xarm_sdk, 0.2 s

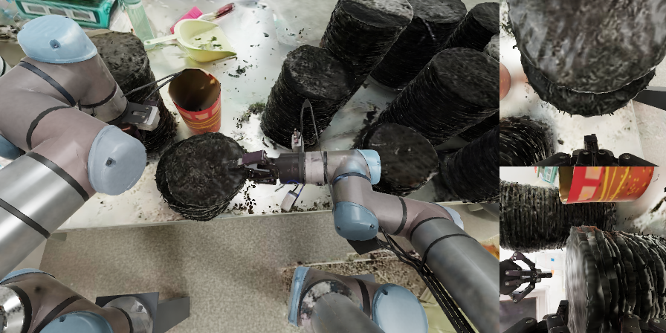R 342 -5 195, 18 93 -33, -7 -32 -95, 49. L 392 227 218, 0 0 -100, -98 21 0, 0. Camera 82 2 749, 43 -7 -90, -8 -100 4
right.set_servo_cartesian([342.3, -5.4, 194.7, -109.0, 0.2, -11.1])
right.set_gripper_position(475)
left.set_servo_cartesian([391.7, 227.0, 218.2, -180.0, -0.2, -102.3])
left.set_gripper_position(0)

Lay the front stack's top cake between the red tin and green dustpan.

right.set_servo_cartesian([343.5, -2.3, 213.6, -108.9, 0.1, -11.2])
right.set_gripper_position(481)
left.set_servo_cartesian([391.7, 227.0, 218.4, -180.0, -0.2, -102.3])
left.set_gripper_position(2)
